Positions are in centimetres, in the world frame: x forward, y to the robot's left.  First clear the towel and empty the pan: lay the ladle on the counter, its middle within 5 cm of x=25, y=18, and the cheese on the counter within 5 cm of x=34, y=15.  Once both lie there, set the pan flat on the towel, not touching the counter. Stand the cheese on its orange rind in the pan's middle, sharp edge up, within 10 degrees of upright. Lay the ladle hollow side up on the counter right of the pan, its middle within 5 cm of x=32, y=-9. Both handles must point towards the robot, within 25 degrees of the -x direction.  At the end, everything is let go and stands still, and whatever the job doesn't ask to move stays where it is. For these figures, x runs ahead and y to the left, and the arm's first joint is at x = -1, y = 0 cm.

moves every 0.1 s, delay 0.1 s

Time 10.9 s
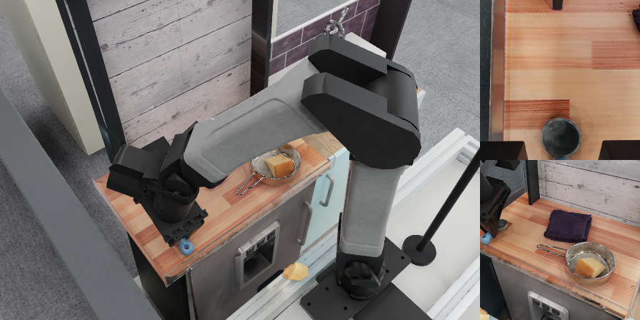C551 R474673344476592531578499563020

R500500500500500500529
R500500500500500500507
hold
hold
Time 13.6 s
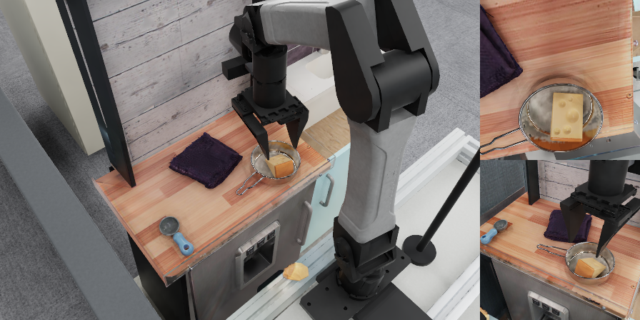C551 R519657383505600497588497547056

R496493508501498504500
R496493508501499504500
R496494506501499503500
R497497503
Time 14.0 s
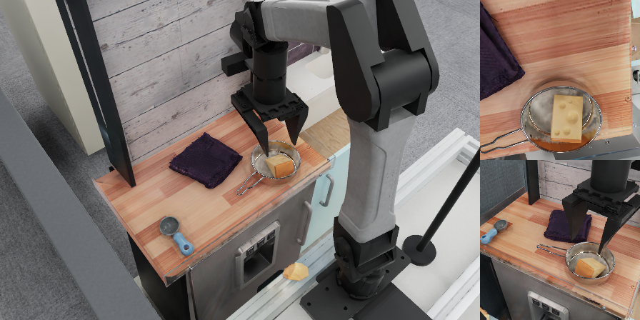C551 R518656384503600498588499547056

hold
hold
hold
hold
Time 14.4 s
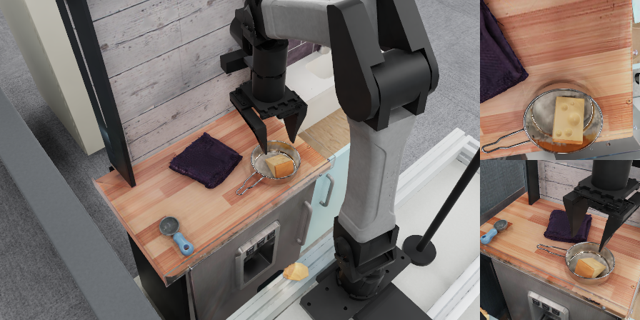C551 R518656384502600498588500548056

hold
R501506503498504499500
R502513506495508498500
R504525502493509497500
R505533495492509497500
R503534492495507498500
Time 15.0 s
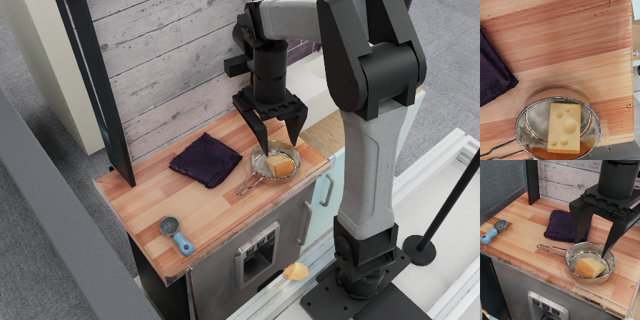C551 R519661387504600492590500543056

R504535489496505498500
R505531487496504498500
R505527487496503498500
R502518494499502499500
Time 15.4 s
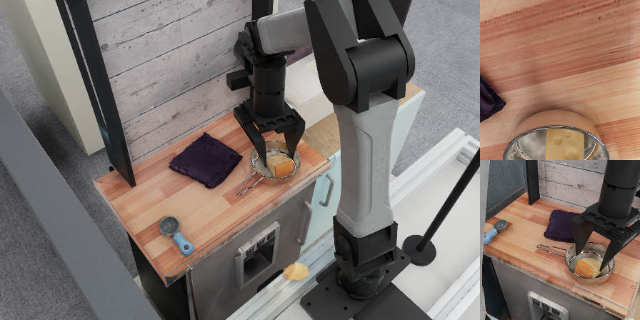C551 R519670387504600491591500541056

R500512500502502500500
R500507499
R502506495
R503505492498502498500
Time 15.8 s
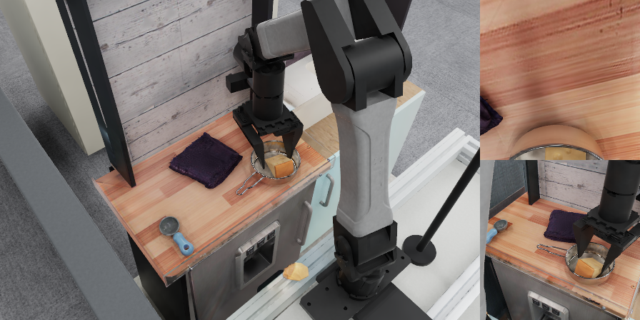C551 R518672388502600494591500541056

R503505492498502498500
R503505493498502498500
R503505493498502498500
R503505493
R503505494
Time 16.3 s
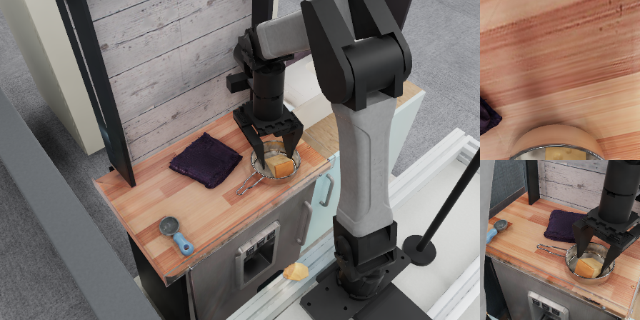C551 R518673387503600493592500540056

R502503496
R501501498
hold
hold
